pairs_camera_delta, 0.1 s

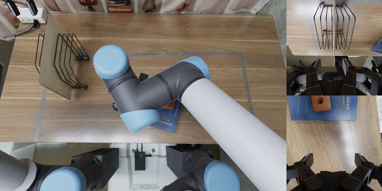R -72 -2 613, -1 25 97, -27 93 -24, 85. L -365 -263 473, 1 70 71, 100 -3 2, 45. Camera 756, 0 -26 -97

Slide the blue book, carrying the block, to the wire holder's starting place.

done
